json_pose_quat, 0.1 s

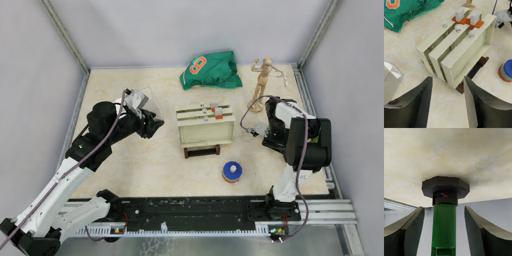R 240 -398 48, -20 -29 -94, 86 -51 -2, 52. L 250 112 300, 67 -69 -27, -70 -71 8, 39. Camera -165 -23 952, 50 2 -87, 0 -100 -3
{"right": {"position": [0.240, -0.398, 0.048], "rotation": [0.079, 0.852, 0.491, -0.161], "gripper": 0.052}, "left": {"position": [0.250, 0.112, 0.300], "rotation": [0.259, 0.746, -0.280, 0.546], "gripper": 0.039}}

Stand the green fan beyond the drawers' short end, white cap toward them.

{"right": {"position": [0.253, -0.370, 0.072], "rotation": [0.063, 0.876, 0.461, -0.124]}, "left": {"gripper": 0.040}}
